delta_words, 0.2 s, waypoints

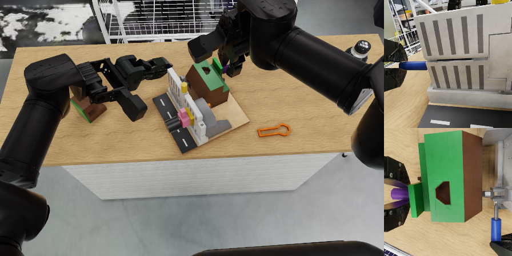R 100 665 531, -4 97 23, -44 -22 87, 20. L -71 669 536, 66 49 57, -45 87 -21, 11. Camera 827, 0 89 45, 100 0 0

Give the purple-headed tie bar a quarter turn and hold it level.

R left 2 near 1 tipaway 0 open 14 L down 1 tipaway 0 close 11
